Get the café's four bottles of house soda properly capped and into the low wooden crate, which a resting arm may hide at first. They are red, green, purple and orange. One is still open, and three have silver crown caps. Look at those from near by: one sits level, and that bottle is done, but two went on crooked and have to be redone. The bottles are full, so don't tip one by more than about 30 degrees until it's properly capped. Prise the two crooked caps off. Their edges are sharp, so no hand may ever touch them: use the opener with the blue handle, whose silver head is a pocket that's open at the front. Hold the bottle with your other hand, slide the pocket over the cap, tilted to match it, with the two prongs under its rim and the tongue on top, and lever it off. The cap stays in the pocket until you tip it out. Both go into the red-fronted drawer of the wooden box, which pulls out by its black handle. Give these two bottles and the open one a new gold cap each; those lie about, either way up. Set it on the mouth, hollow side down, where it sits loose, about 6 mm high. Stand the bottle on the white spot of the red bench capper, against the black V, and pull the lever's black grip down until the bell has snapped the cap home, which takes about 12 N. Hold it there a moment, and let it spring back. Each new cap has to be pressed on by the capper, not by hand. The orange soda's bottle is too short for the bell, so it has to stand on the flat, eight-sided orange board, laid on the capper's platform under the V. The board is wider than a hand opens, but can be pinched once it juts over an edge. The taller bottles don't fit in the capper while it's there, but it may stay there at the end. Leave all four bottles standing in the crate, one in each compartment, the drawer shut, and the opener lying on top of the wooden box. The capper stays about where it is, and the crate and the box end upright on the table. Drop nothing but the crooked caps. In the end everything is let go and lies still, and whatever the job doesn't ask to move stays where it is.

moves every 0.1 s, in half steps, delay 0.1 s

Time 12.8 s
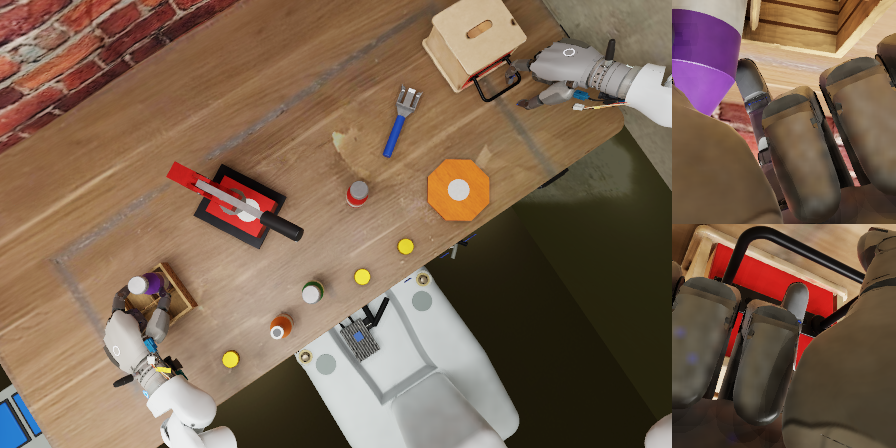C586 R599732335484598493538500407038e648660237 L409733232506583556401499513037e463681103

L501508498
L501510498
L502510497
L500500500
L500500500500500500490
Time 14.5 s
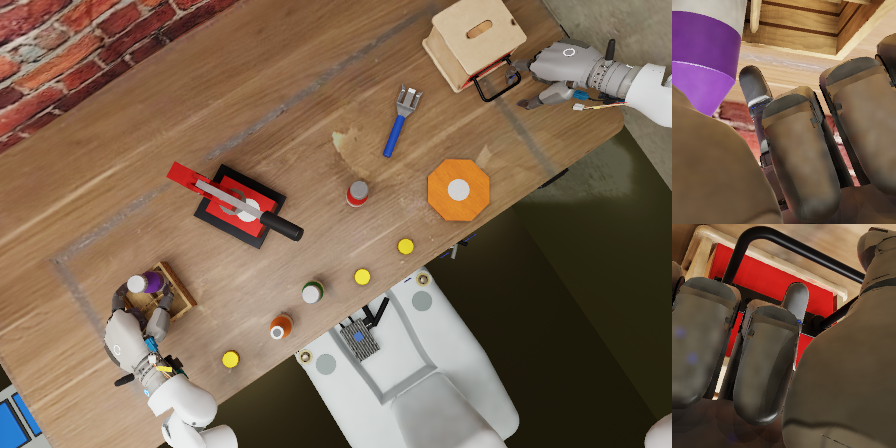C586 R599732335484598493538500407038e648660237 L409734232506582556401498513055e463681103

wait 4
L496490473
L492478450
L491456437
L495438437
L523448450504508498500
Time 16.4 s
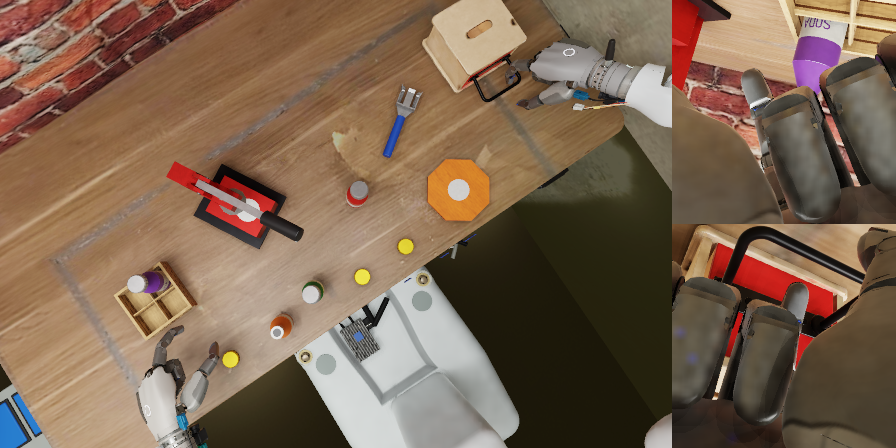C586 R599732335484598493538500407038e648660237 L439720208533572561411503545060e474663071

L562500471508520495500
L562502471508520495505
L562502471508522495505
L556502472506520494500
L532504480502512497500
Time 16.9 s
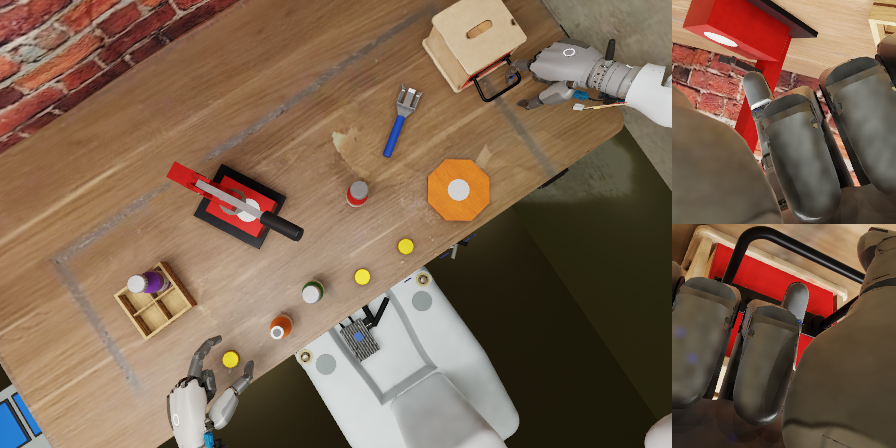C586 R599732335484598493538500407038e648660237 L456718202547566558421502562064e478661066

L526502486503510499500
L528502487504510498500
L528502487504510498500
L523506486501508498500
L519504489501506498500
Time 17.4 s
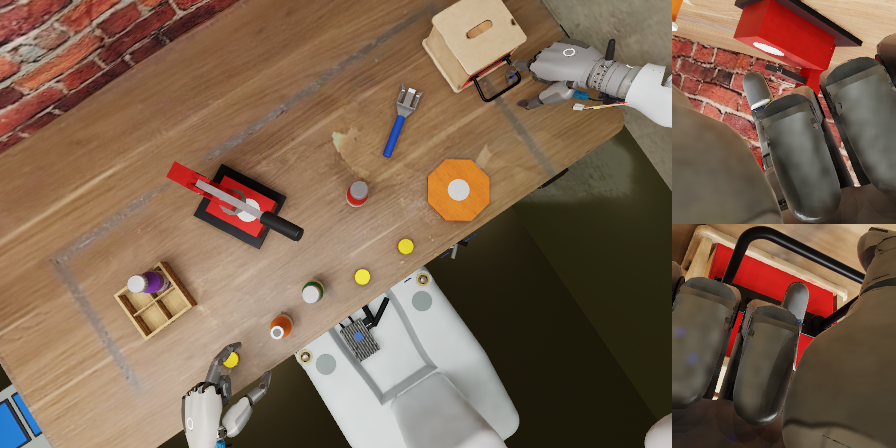C586 R599732335484598493538500407038e648660237 L463718199554563556428500569064e478660065

L515504491
L512504493501504498500
L513502494
L513504494501504498500
L513502494501504498500
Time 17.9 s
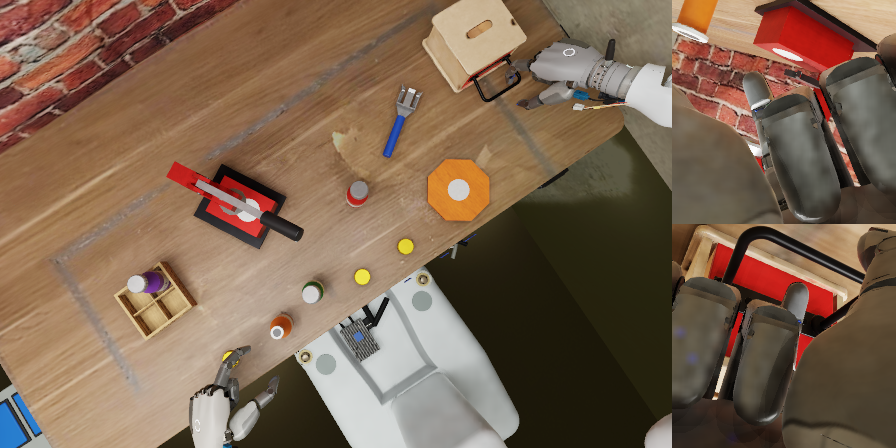C586 R599732335484598493538500407038e648660237 L467718197557562554431500572064e479660064

L508504495
L501504498
L499504497
L499504497
L499504497
L498504499
L498504499
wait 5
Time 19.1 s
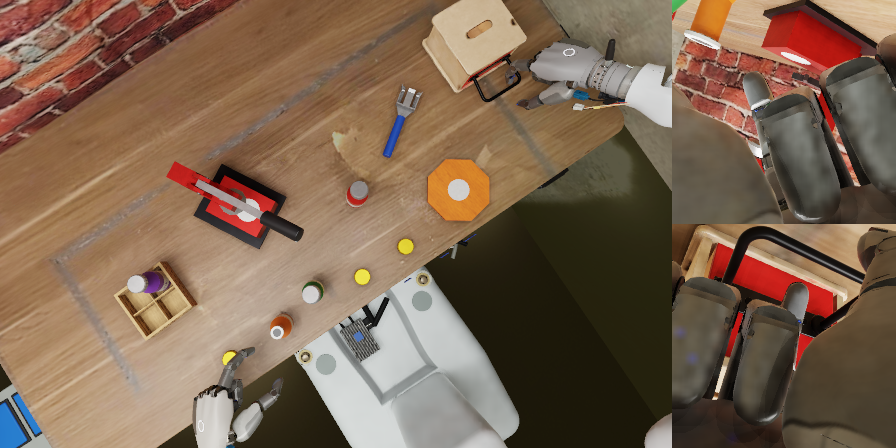C586 R599732335484598493538500407038e648660237 L469718196558562554432501573064e478660065

hold
L494526513
L489554524
L493554522
L496554524
L497560531
L497552527
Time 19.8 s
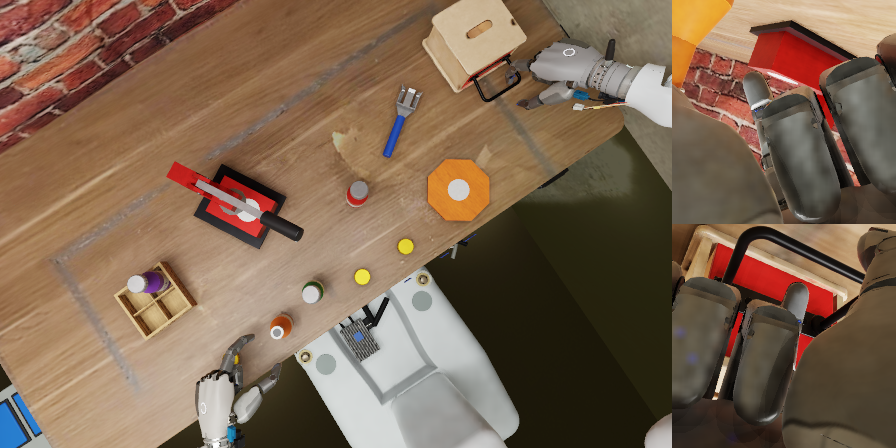C586 R599732335484598493538500407038e648660237 L467729201557562554432500573064e476667071

L512538529
L525528535
L520518525
L519508522
L521504523
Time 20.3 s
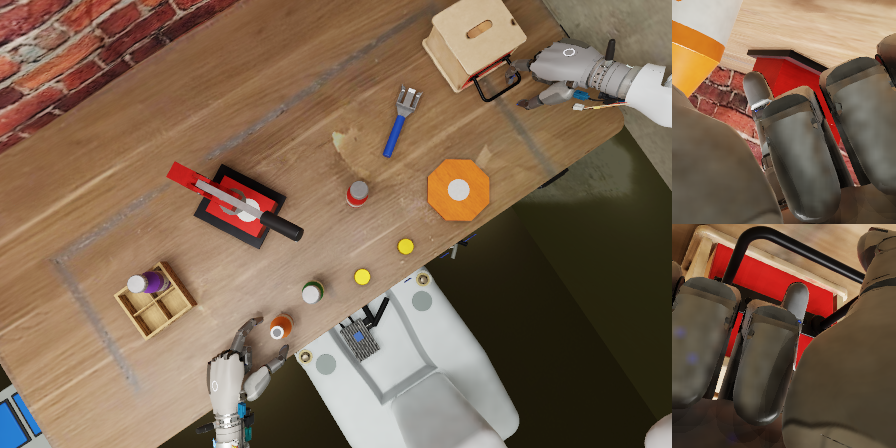C586 R599732335484598493538500407038e648660237 L470737208558562554432500573064e476675077

L527502525
L522500517
L512498508501502498460
L505498503500502500460
L501498503500500500460
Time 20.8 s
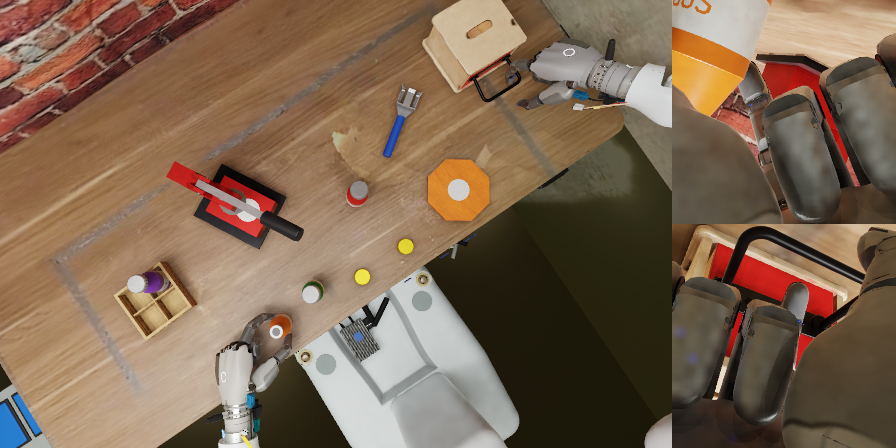C586 R599732335484598493538500407038e648660237 L474738212558562553432500573042e476677079

L499500502500500500462
L500500500500500500462
L500500500500500500462
L500494500
L500490500
L500474500
L502462501
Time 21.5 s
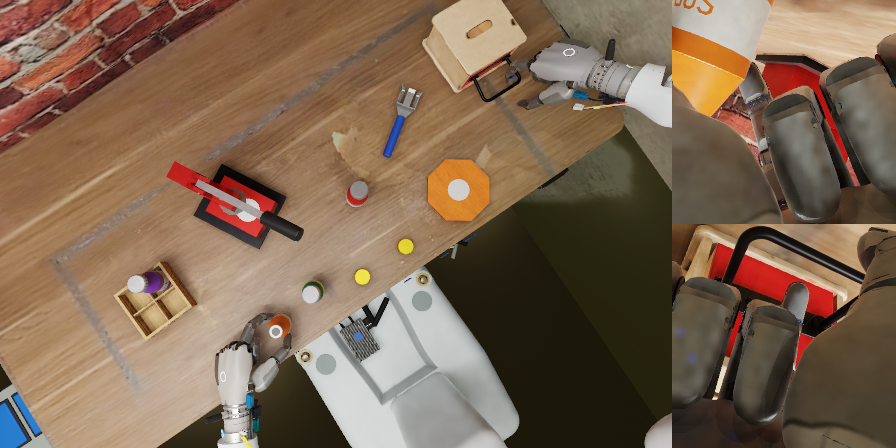C586 R599732335484598493538500407038e648660237 L473737211558562553432501573041e476676078

L501470503
L502486501
L502496501
L502496501
L502494501
L502494501
L502496501
L500496500
L500496500
L502496501
L501496503
L499496502
L500496500
L502496501
L501496503
L499496502
L500496500
L502496501
L502496501
L502496501
L500496500
L499496502
L499496502
L499496502
L499496502
L494494498502496501490
L489494495502494501490
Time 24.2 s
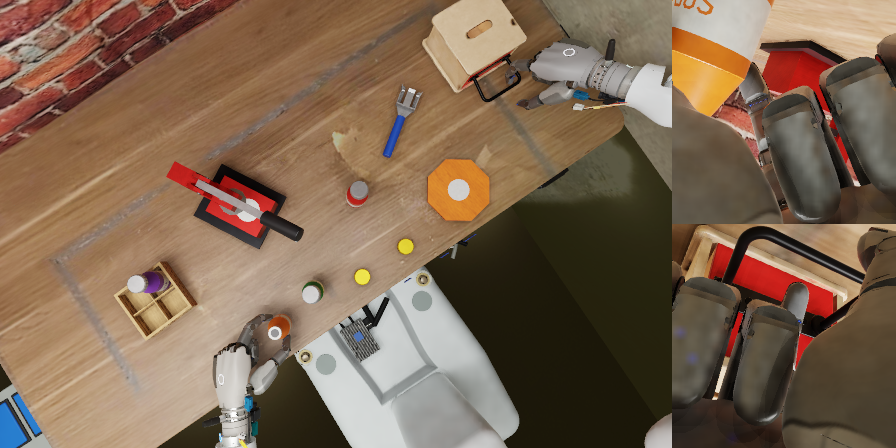C586 R599732335484598493538500407038e648660237 L473733212558562553432501573041e476674076

L476496485500486500490
L465496477500480500490
L451494469501472498490
L443492463501468498490
L462494473500478500490
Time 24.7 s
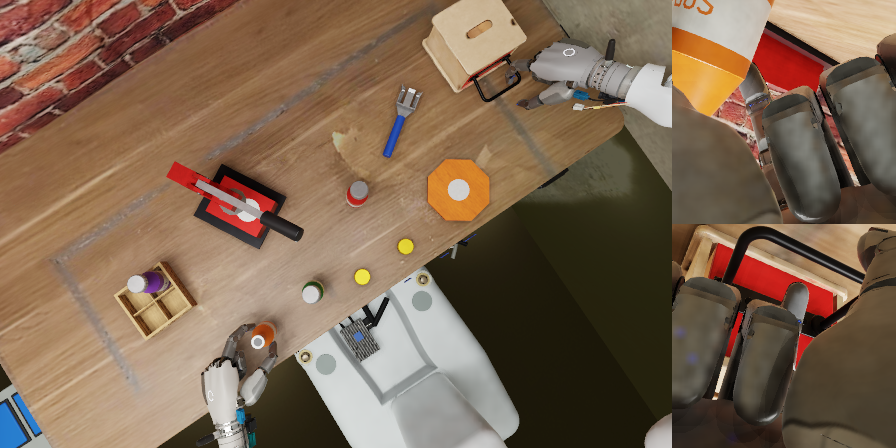C586 R599732335484598493538500407038e648660237 L464732207548561563420500561041e480672072

L462494473500478500490
L448492469500472500490
L453496470498476499490
L453494470500478500490
L443494466502476501490
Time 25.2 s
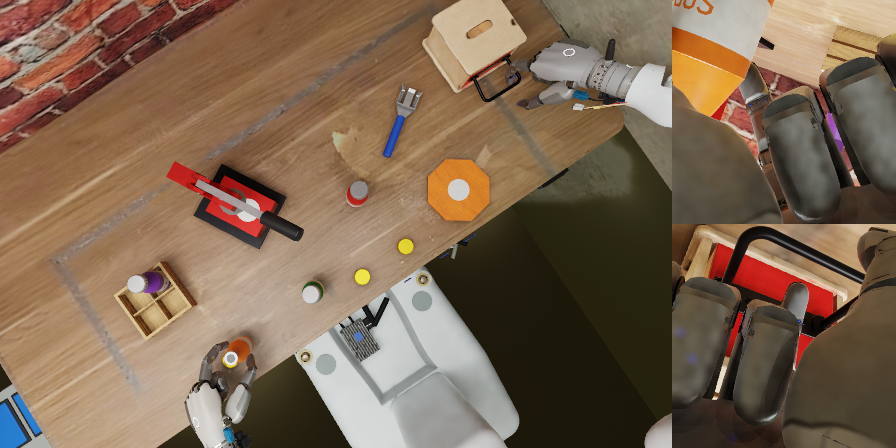C586 R599732335484598493538500407038e648660237 L453731200534562571410500543041e486670066

L446498465500478500490
L448500466500482500490
L442500465500484500490
L443504466499486502490
L441506462499486502490
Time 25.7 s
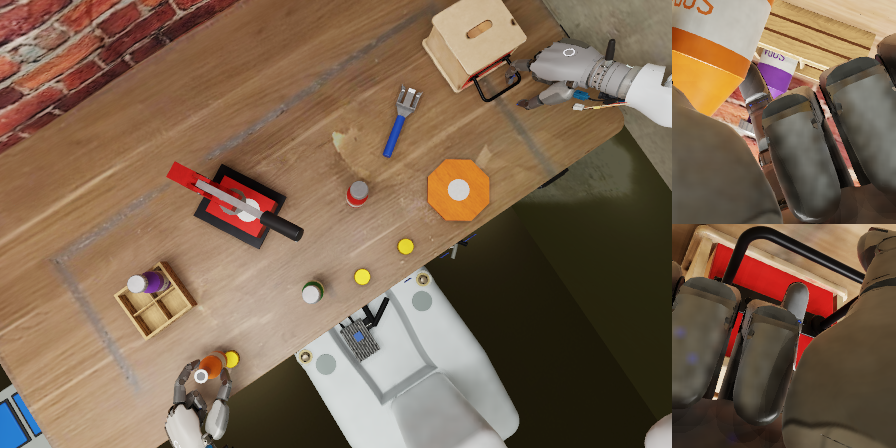C586 R599732335484598493538500407038e648660237 L440731192522561576404500527041e490670063

L438506460500488500490
L443508463500490500490
L442510465499490502490
L438510463500490500490
L439506465500492500490
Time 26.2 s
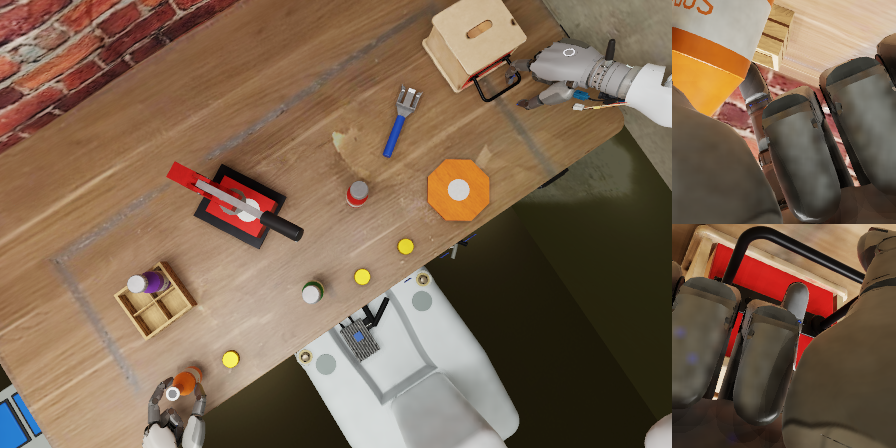C586 R599732335484598493538500407038e648660237 L426732183515561578402500519041e490670063

L448506469499494502490
L457508475499494502490
L464506479
L470504483
L474504485500496500490
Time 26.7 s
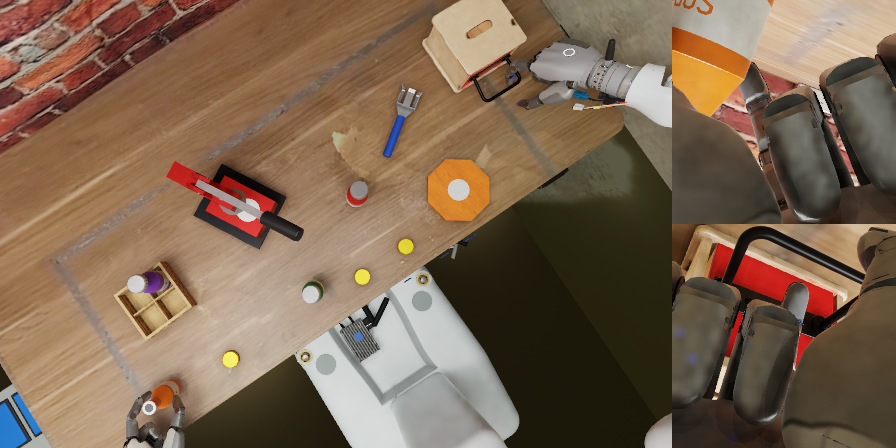C586 R599732335484598493538500407038e648660237 L416734177512561578401500514041e489670064

L482502491
L489506495
L491510496
L493516496
L495516497
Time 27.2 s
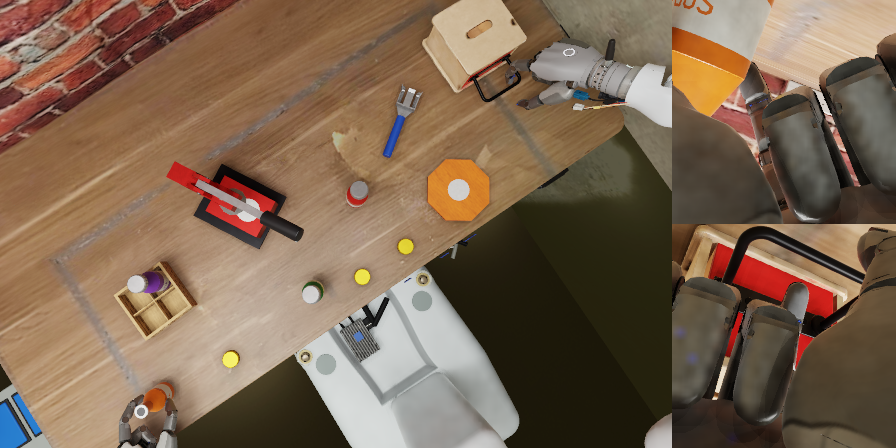C586 R599732335484598493538500407038e648660237 L412735175510561578401500513041e488671065

L497514498
L498512499
L501508498
L501504498
hold
